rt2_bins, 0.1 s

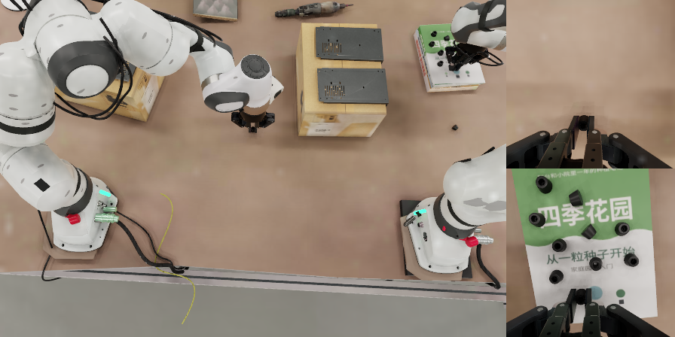R 502 -608 78, -1 0 -100, 2 -100 0, 16. L 266 39 28, 0 0 -100, 3 -100 0, 16. Camera -278 22 1205, 33 1 -94, 5 -100 1

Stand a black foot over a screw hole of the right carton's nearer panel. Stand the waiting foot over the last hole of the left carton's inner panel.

0 123 135 138 128 128 128 254 131 139 139 128 128 128 255
